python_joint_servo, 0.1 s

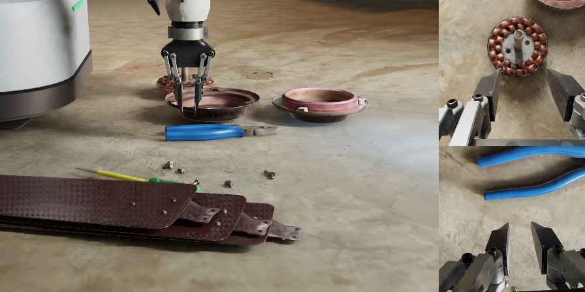R joints 21 64 -137 97 69 -13 9, 257 -266 65, 0 1 -100, 100 -5 0, 23. L joints 10 -20 90 -128 -65 20 -32, 217 157 196, 30 -30 -90, -70 -71 0, 45. Camera 228 -1454 363, 7 95 -29, 100 -7 0
right.servo_j([0.359, 1.125, -2.393, 1.699, 1.201, -0.227, 0.155])
right.gripper.move(0.023)
left.servo_j([0.171, -0.344, 1.569, -2.238, -1.138, 0.352, -0.564])
left.gripper.move(0.045)

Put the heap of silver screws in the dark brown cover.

right.servo_j([0.348, 1.073, -2.441, 1.680, 1.063, -0.189, 0.140])
left.gripper.move(0.046)
